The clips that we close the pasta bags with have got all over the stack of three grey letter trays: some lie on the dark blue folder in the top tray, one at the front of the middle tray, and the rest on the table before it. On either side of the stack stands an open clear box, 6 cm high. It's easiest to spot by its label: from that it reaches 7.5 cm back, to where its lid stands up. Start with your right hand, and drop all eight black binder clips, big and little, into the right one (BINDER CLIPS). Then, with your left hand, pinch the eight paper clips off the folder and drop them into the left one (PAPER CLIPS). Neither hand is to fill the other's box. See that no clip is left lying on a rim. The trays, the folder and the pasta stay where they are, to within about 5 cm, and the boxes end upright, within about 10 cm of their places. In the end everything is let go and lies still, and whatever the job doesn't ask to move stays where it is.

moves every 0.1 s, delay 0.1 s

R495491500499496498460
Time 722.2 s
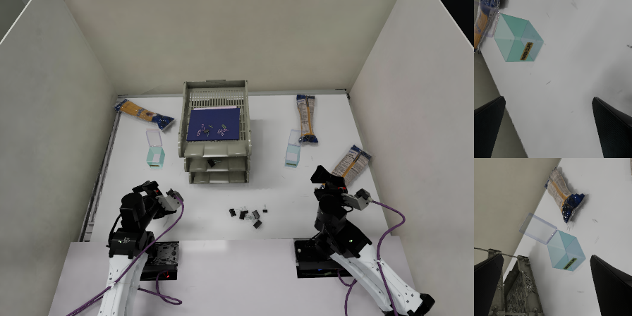C560 R575699348539510591548583470085 L425722343520546586543575450085

R489482501497492495460
R467475501491477484472
R448469501486463473500
R431480496482450463500
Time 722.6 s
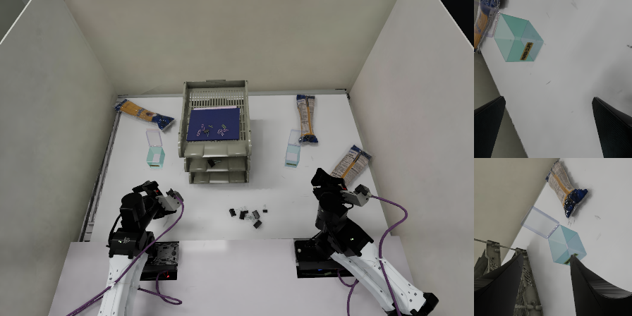C560 R571696348532512594556578471045 L425722343520546586543575450085

R422494491481443456500
R421507482483438451500
R422511476486435450500
R426509471492432451500
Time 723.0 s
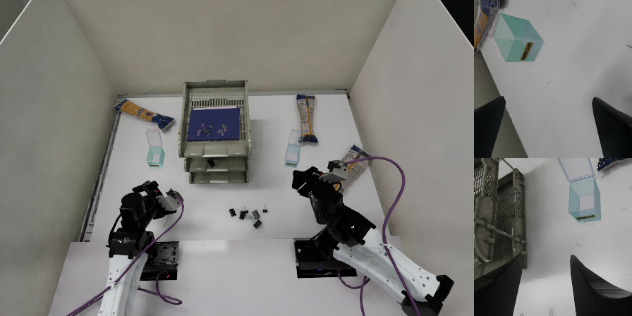C560 R550695347489529595590543497045 L425722343520546586543575450085

R429506469495431454500
R429503468500428457500
R429500469502427460500
R427502471505425464500
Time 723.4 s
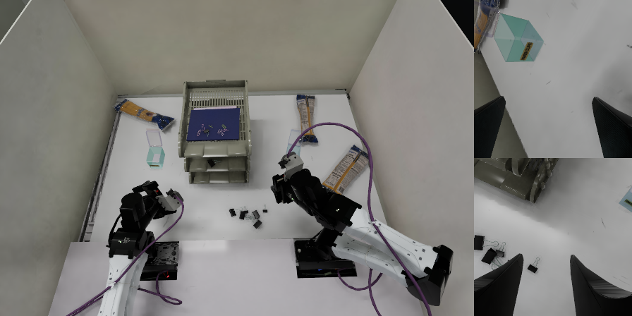C560 R530701339454555570584502554045 L425722343520546586543575450085

R425504473506423467500
R424517475505423472500
R424527476503422475500
R437537478500433481500
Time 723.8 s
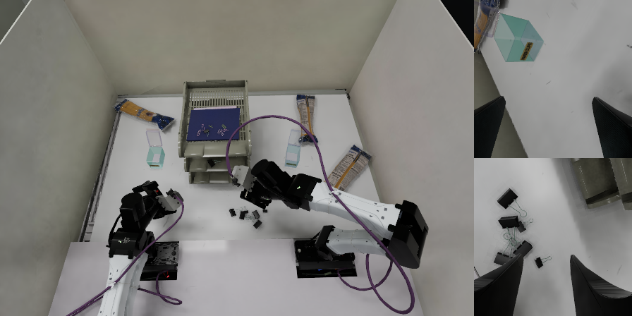C560 R507711333446580524517482597045 L425722343520546586543575450085

R450542480497443485500
R470532482496460491500
R480520486496472496500
R486505490497482500500
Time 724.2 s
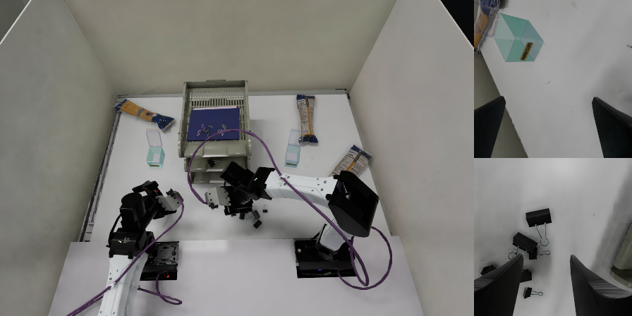C560 R498727329457590498474490596045 L425722343520546586543575450085

R487498492498487502500
R488494494499491503500
R489492494499493504500
R490491495499495504500
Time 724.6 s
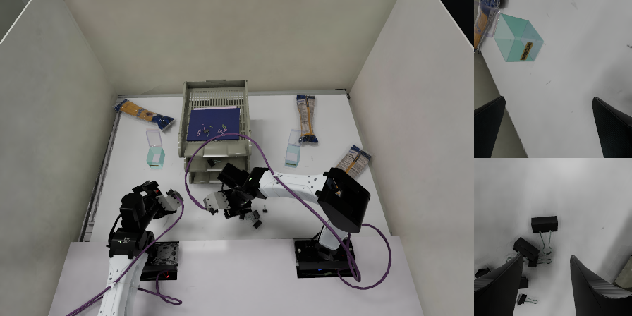C560 R497730329459591493465492593045 L425722343520546586543575450085

R490491494498495504500
R490491495498496503500
R490491495499496503500
R491491496499497503500
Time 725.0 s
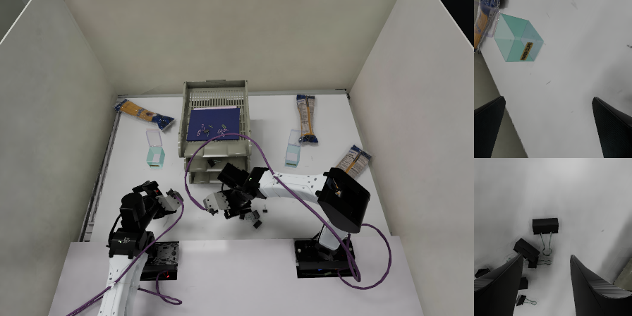C560 R496729328458590491463491592045 L425722343520546586543575450085

R494495496
R498498497
hold
hold
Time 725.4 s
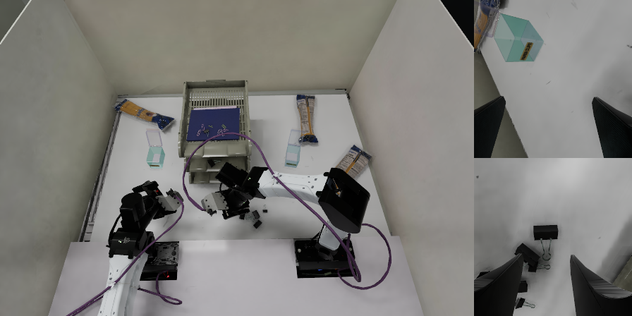C560 R494728327457590490461492592045 L425722343520546586543575450085

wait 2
R496505500500499499500
R491510500500498498500
R492520500498498495500
R495528500497498493500
R499531501497499492500
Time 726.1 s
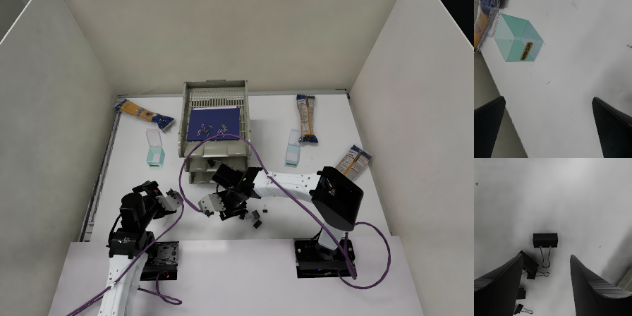C560 R492731327459591488459494591045 L425722343520546586543575450085

R500529501497500493500
R499521501498500495500
R499514501499500497500
R498508502
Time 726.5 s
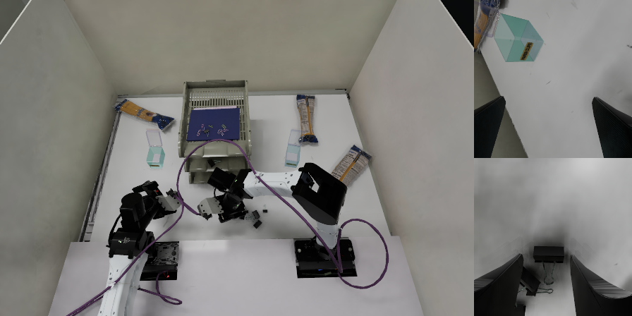C560 R493739326467593483458502591045 L425722343520546586543575450085

R498505502
R498505502
R498505502
R498505502
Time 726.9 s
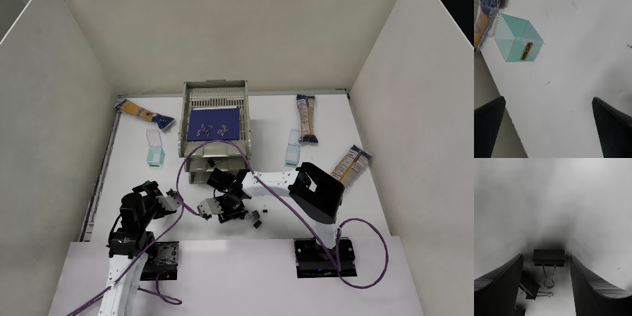C560 R493740326468593483458502591045 L425722343520546586543575450085

R498504502
R498504502501500501460
R498504502501500501460
R499504502500500501467
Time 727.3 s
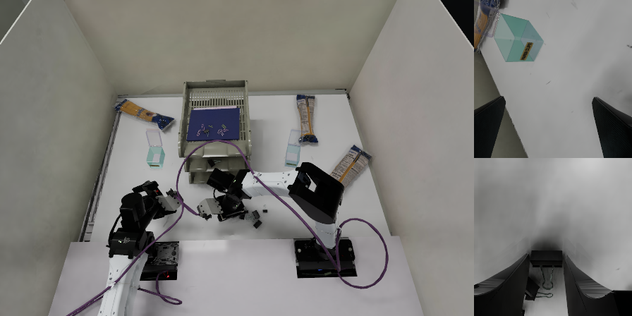C560 R492740327467593483458502591029 L425722343520546586543575450085

R501502501500500500472
R501502501500500500472
R501502500500501500472
R501502501
hold
R501502500
R501502501
R501502500
R502502500
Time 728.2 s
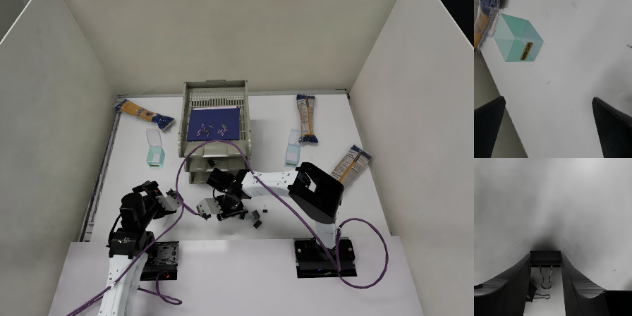C560 R492740327467593484458501591029 L425722343520546586543575450085

R502502500
R503502499
R503502499
R503502499
R503502499
R503502499
R503502499
R503501499
R503501500
R503496500500500500490
R502491500501500502490
R502487500502500503490
R502483500502500504490
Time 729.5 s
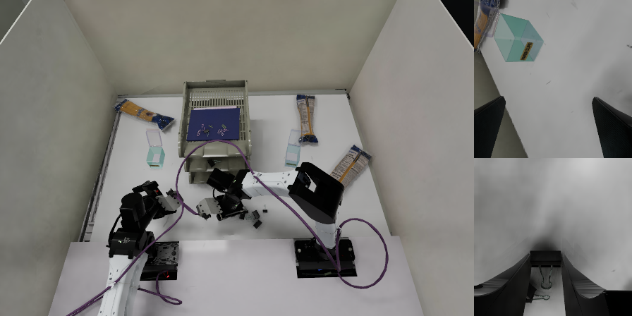C560 R491740327466593484458501591029 L425722343520546586543575450085

R501473502504502505490
R499463505505505507490
R503442510508512511490
R509426515510518514490
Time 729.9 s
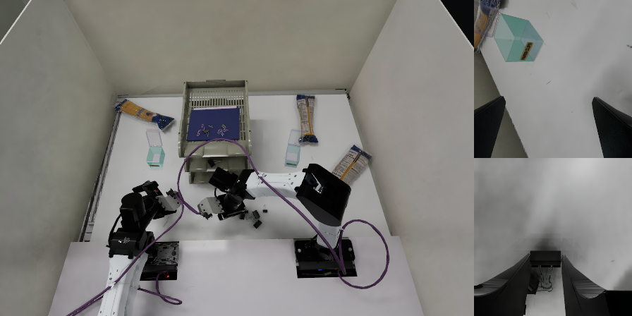C560 R492735327462592486460498592029 L425722343520546586543575450085

R523416523511527516490
R534413529511534517490
R551425538509544515490
R562438542506550513490
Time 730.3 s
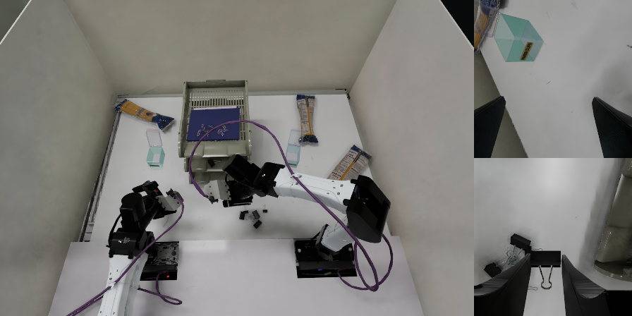C560 R497711332445583506485483597029 L425722343520546586543575450085

R571456548502557511490
R575468553499562510490
R575479558497566511490
R574485562496569512490
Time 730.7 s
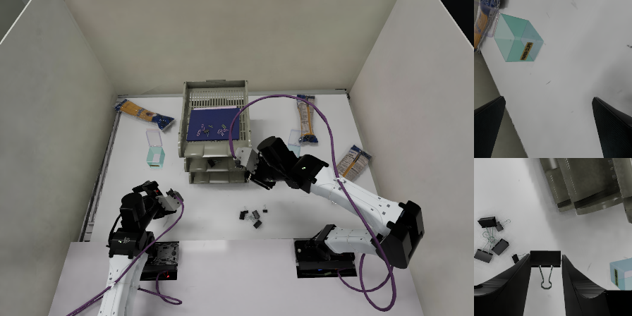C560 R517696346447575539540482590029 L425722343520546586543575450085

R570492566496569513490
R567495569497568514490
R559505574497564512490
R552508579499561511490
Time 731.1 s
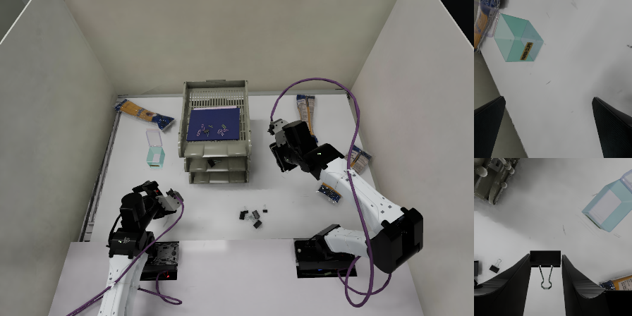C560 R540699363475577558589494545029 L425722343520546586543575450085

R541516575500551508490
R535523569501544505490
R525523554501532502490
R517518543502523500490
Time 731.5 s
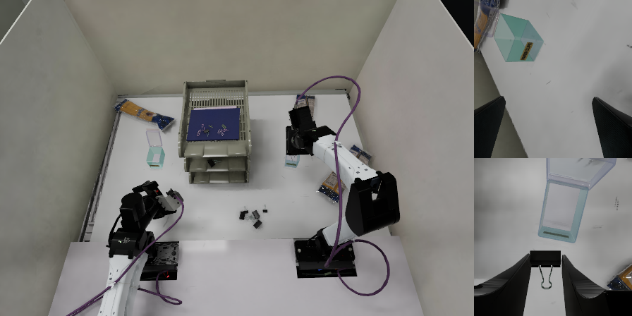C560 R554715382504585552600500493029 L425722343520546586543575450085

R510505533505515499490
R508496529507510499490
R507491525508508498490
R506489524507506498490
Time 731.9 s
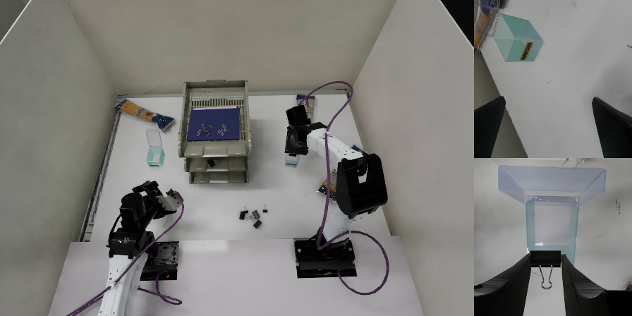C560 R555722385508587548599500483029 L425722343520546586543575450085

R506487521507505498490
R506485520507504498490
R506484518508504498490
R506483518508503497490
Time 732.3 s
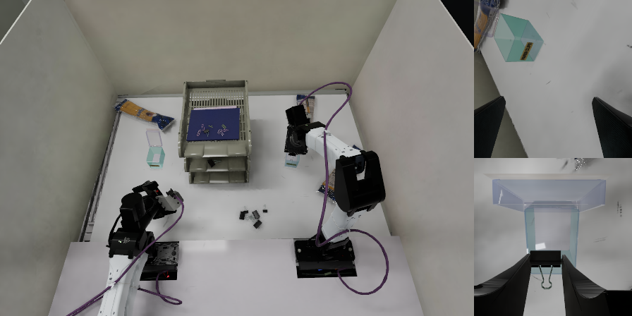C560 R555723386509587548598500481029 L425722343520546586543575450085

R506483518508503497490
R506483518507503497490
R505485516507502498490
R504490511505502498490
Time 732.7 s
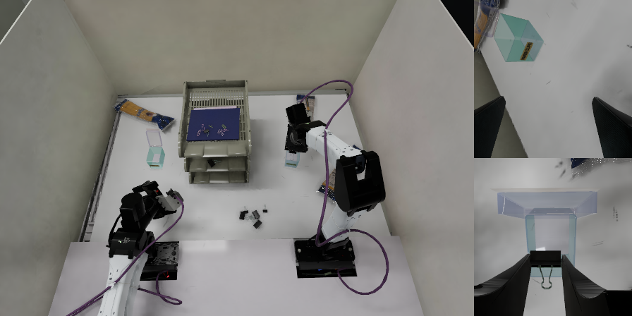C560 R556720388510585551598500480029 L425722343520546586543575450085

R503497504
hold
hold
hold
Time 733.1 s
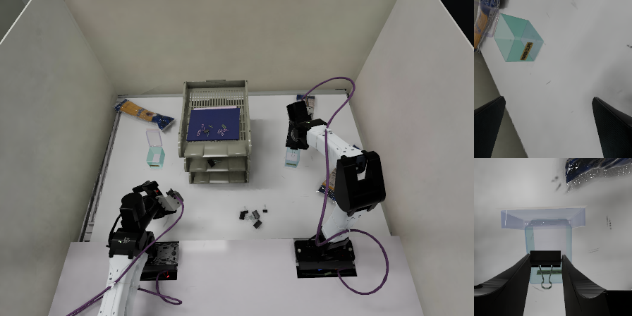C560 R557718391513584553598499478029 L425722343520546586543575450085

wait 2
R500500505499498501490
R502499510499496501490
R502499512499495501490
R502502509499494500490
R498503503498494501490
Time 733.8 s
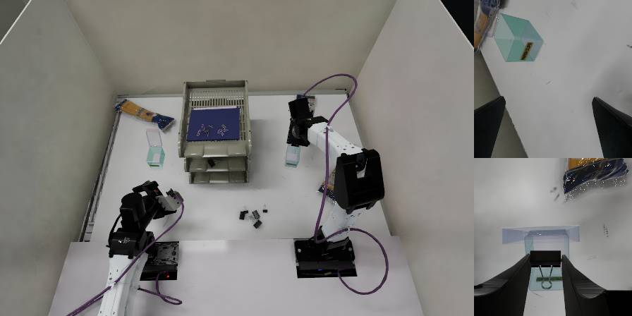C560 R559717394513583554598499478029 L425722343520546586543575450085

R496503501498495501490
R495502501499496501514
R495502500499496501512
R496503499499496501512
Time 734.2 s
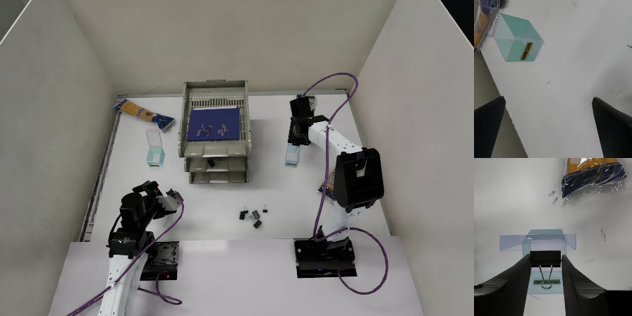C560 R559717395512583554598499479034 L425722343520546586543575450085

R496503499499497501500
R497503499499497501500
R498503499
R495498491
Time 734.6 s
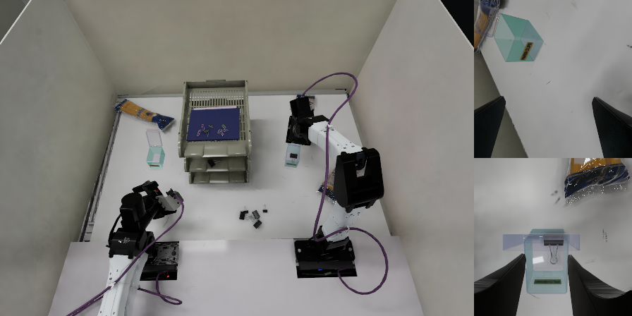C560 R558718395511583554598499482040 L425722343520546586543575450085

R491493483500499501500
R480495461498499502489
R469497438496498503489
R461502418494499503492
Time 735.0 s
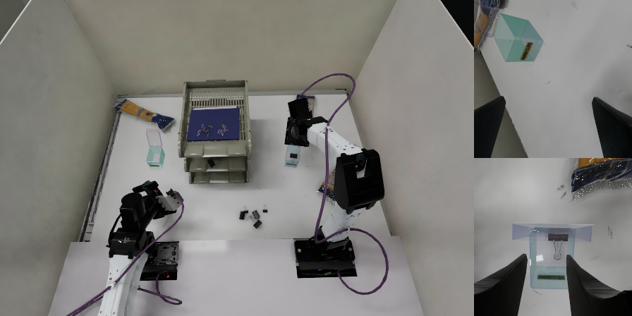C560 R553718388507584554599500486030 L425722343520546586543575450085

R462507411493500503500
R466512409493501503500
R471516409494502503500
R473517410497501506500
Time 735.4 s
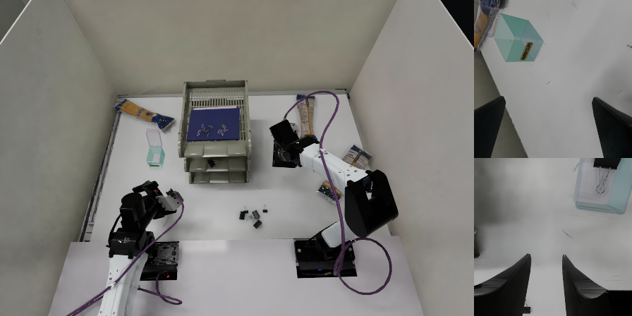C560 R539719366499586550600505494030 L425722343520546586543575450085

R473516412500499509500
R478521423499500509500
R481525437498501507500
R490528462496504502500
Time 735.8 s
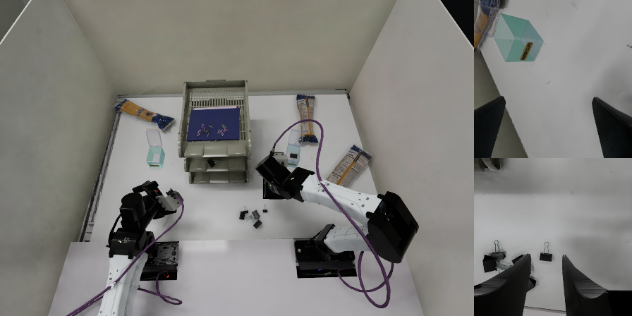C560 R527723339486587547599513505030 L425722343520546586543575450085

R497529478496506497500
R504525493497507495500
R507523496498506494500
R509515497499505495500
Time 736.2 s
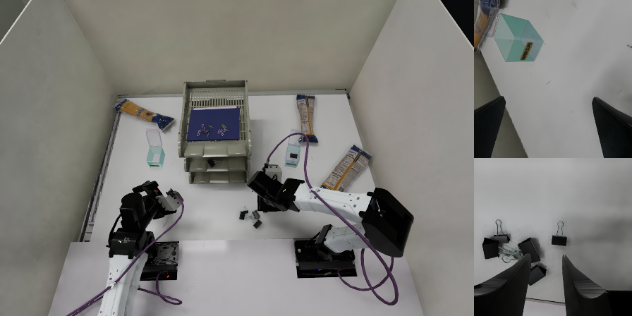C560 R524730332486589543599513504030 L425722343520546586543575450085

R509510497500504496500
R510508497501504497500
R510507497501503497500
R511507497501503496500
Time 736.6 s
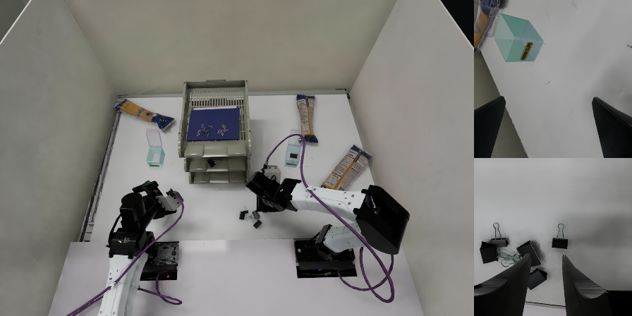C560 R523732332487590542599513503030 L425722343520546586543575450085

R512507496501503496500
R511506497501503496500
R508504498500502497500
R505501499
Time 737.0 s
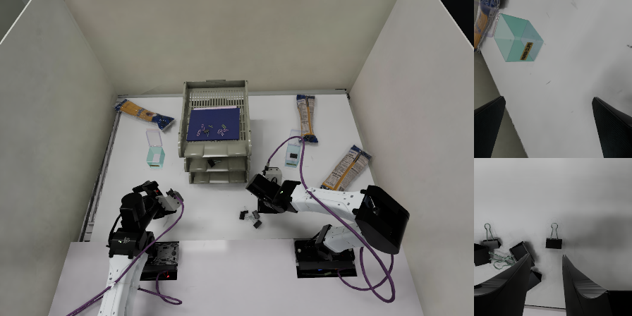C560 R525733331490590543599511501030 L425722343520546586543575450085

R503500499
R503500499
R502500499
hold
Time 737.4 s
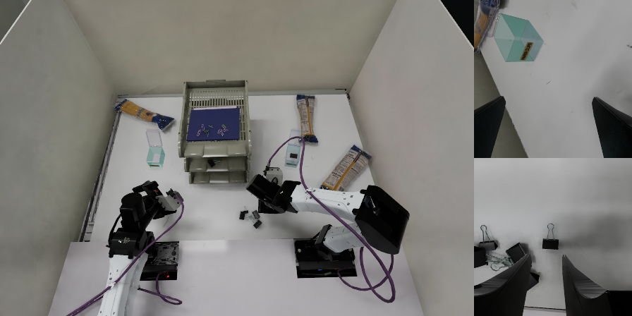C560 R526733331491590543600510500030 L425722343520546586543575450085

hold
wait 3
R499501502499502499500
R498502503498504498500
R498505504497505496500
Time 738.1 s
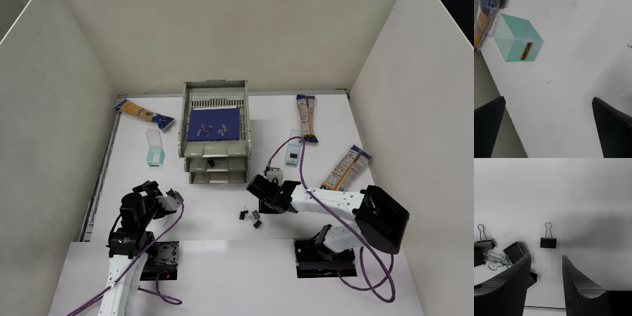C560 R526734331492590542600509500030 L425722343520546586543575450085

R496506505497506496500
R494506507497505496500
R494506507498504496500
R494506506498503496500
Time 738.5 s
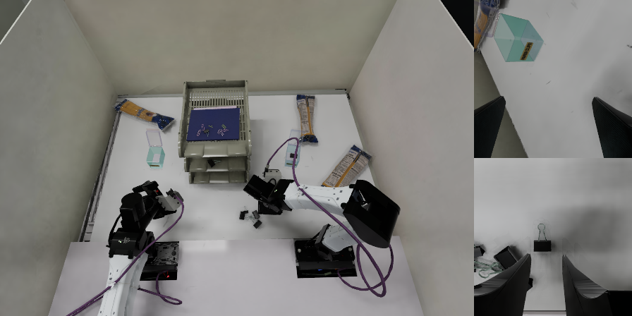C560 R527737330499592538600502496030 L425722343520546586543575450085

R495506506499502497500
R494503506
R494501507
R493500507
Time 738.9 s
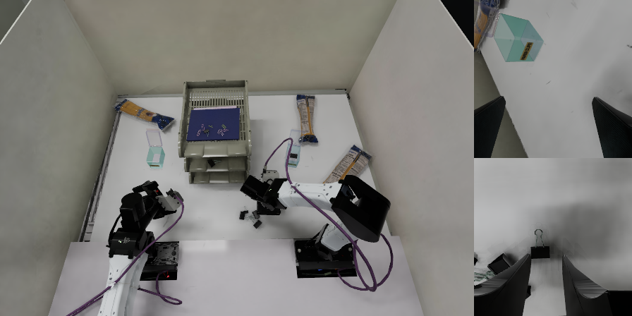C560 R527740330504593536600498495030 L425722343520546586543575450085

R494501507
R494500507
R493500507
R493500507502502501470
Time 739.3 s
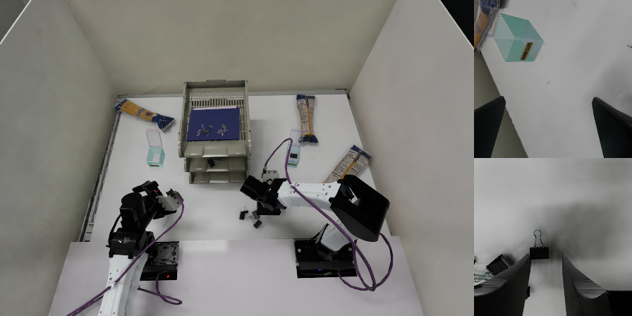C560 R527740330504593535600498495030 L425722343520546586543575450085

R493500507501502501470
R494500507501502501481
R494500506501502501484
R495500505501501501484
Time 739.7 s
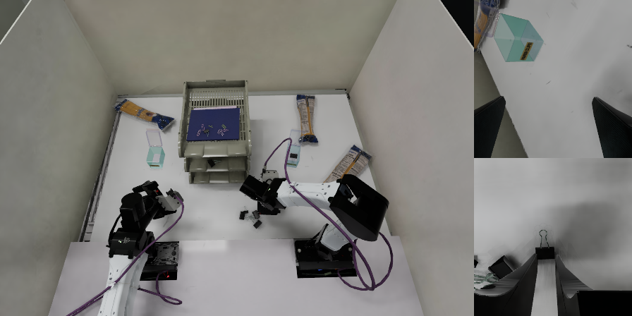C560 R527740330504593536600498495017 L425722343520546586543575450085

R496500504501501501484
R497496503
R497492503
R498492502
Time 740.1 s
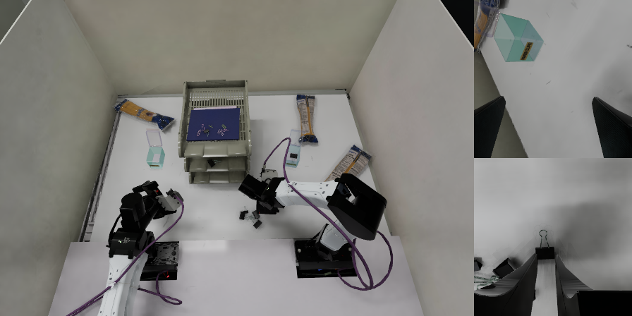C560 R526740331504593536600498494017 L425722343520546586543575450085

R499492501
R502494500
R503495499
R502495499
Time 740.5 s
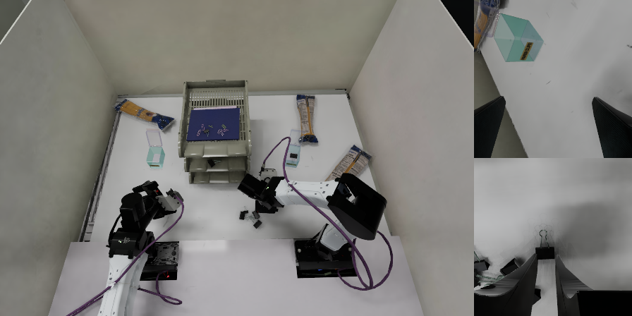C560 R525739332503593537600499494017 L425722343520546586543575450085

R502495499
R502495500
R502496500
R501497500
R500497500
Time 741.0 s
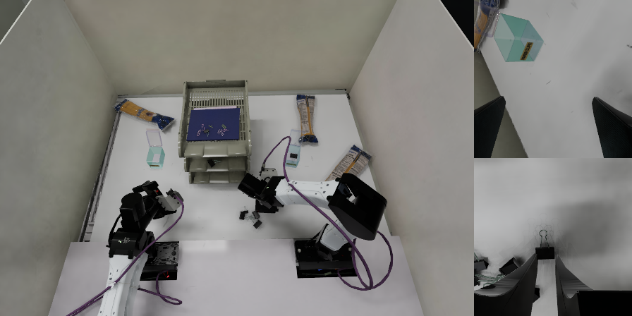C560 R525739332504593536600499493017 L425722343520546586543575450085

R499498500
hold
hold
hold
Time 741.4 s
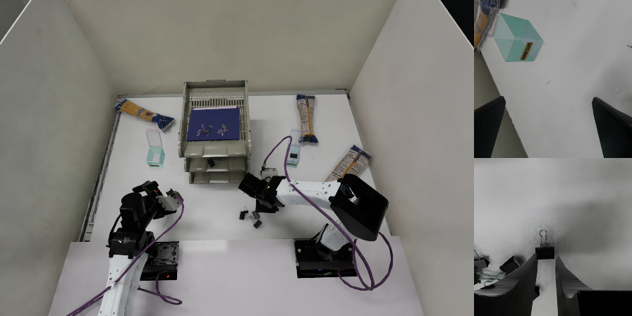C560 R525738332503593537600499493017 L425722343520546586543575450085

hold
R499496500501500502490
R499492500502500504490
R500483503505499507490
R502477504507499509490
R516473519510500507490
R530473534512502504490
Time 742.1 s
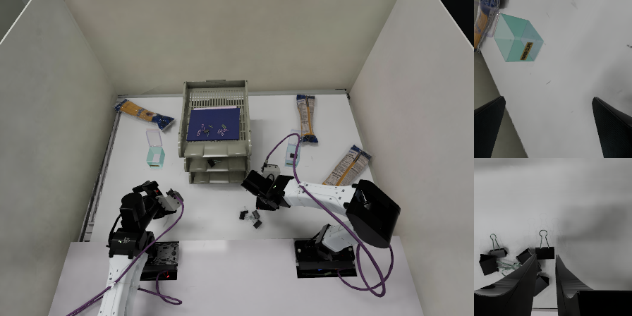C560 R523730334494590543599510494017 L425722343520546586543575450085

R545481551511504496490
R550487560510504491490
R546487565508502489490
R539479571509500492490
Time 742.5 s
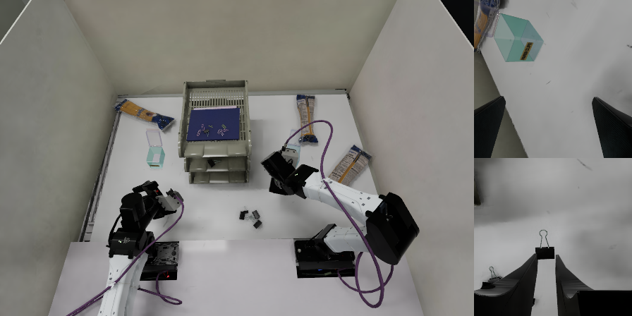C560 R540722351501585553598509483017 L425722343520546586543575450085

R534474575509498494490
R533475574508497495490
R526492563502495495490
R519508553498493495490
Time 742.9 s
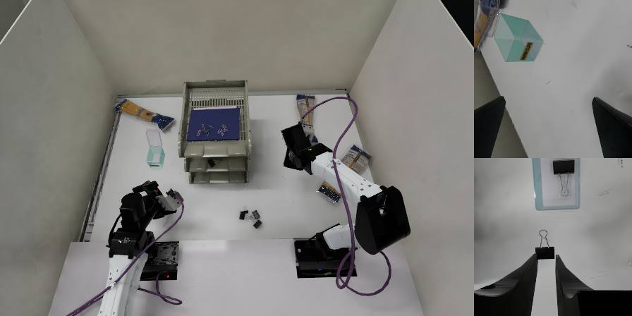C560 R554713374511580560597504476017 L425722343520546586543575450085

R507521536495492497490
R499525523494492498490
R493519514496493501490
R491513512498494502490
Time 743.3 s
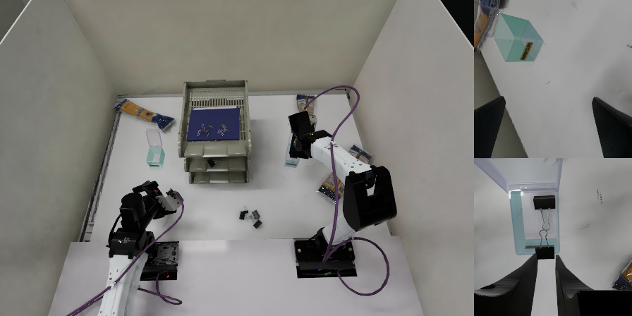C560 R558719381514583553598497479017 L425722343520546586543575450085

R491508511500495503490
R491506510500496503490
R492505509501497503490
R492505508501497503490
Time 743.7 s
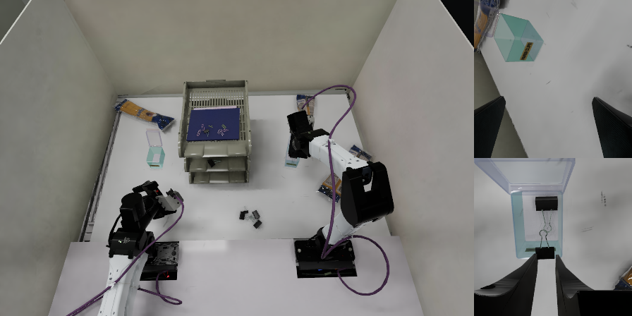C560 R558720381513584553598497480017 L425722343520546586543575450085

R493506507501497503490
R493506507501497503490
R494505506500498503490
R496504504
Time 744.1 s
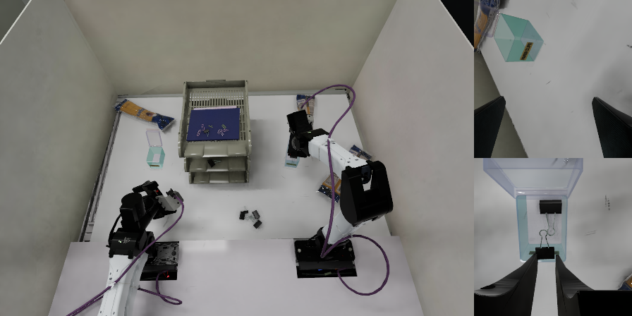C560 R557720383511584554598499482017 L425722343520546586543575450085

R497502502
R499499502
R499498501
hold
